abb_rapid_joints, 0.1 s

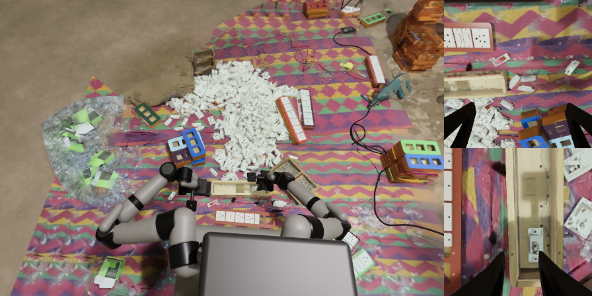R joints -27 45 -51 -97 -10 22 -55, 422 -118 114, -1 38 -93, 100 4 1, 32. L joints -3 73 -6 -142 -24 -51 -92, 305 180 277, 1 -1 -100, 1 100 -1, 89. Camera -125 40 1434, 50 3 -86, 6 -100 0
T_ROB_R: MoveAbsJ [-27.3,44.7,-51.4,-97.0,-9.6,22.0,-55.1], vmax, fine, tool0;
T_ROB_R: g_MoveTo 32.4;
T_ROB_L: MoveAbsJ [-2.9,73.0,-5.9,-142.2,-24.3,-51.3,-92.1], vmax, fine, tool0;
T_ROB_L: g_MoveTo 89.2;

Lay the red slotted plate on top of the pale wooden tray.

T_ROB_R: MoveAbsJ [-27.1,44.4,-52.0,-97.4,-9.9,23.3,-54.4], vmax, fine, tool0;
T_ROB_R: g_MoveTo 32.3;
